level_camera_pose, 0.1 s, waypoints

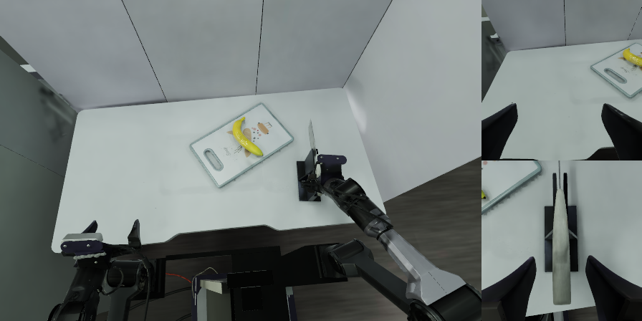R 246 752 256, 2 89 46, 100 -1 -2, 55. L -331 644 101, -9 48 87, 99 10 5, 99. Camera 895, -1 92 40, 100 1 0
R561688314502589546600499498055 L417661275491548587599510505099

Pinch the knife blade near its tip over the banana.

R561688314501589546600501496056
